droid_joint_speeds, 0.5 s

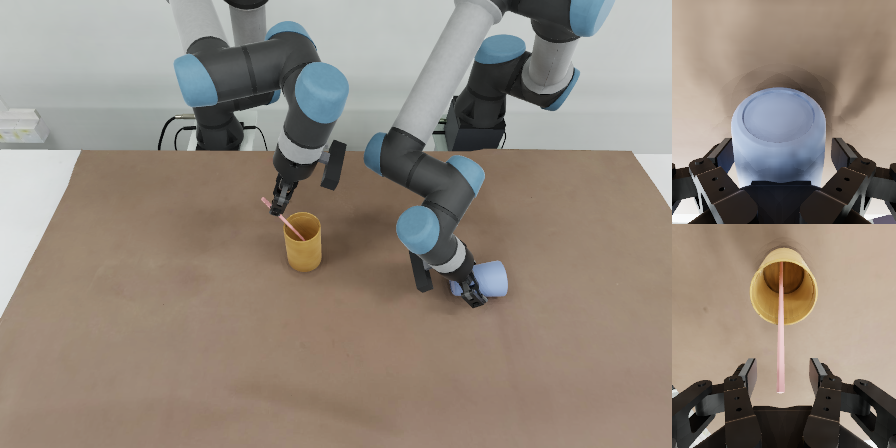R joints -159 -73 72 -79 -106 -59, 518 -142 213, -5 -31 -95, 99 -15 -1, 48. L joints -216 -53 91 -101 -63 43, 597 283 26, -6 60 -80, -100 -9 0, 85. Camera 1052 -37 870, -58 1 -81, 0 100 1

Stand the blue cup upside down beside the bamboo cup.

[0.00, 0.00, 0.00, 0.00, 0.00, 0.00, 0.44, 0.00, 0.00, 0.00, 0.00, 0.00, 0.00, 0.00]
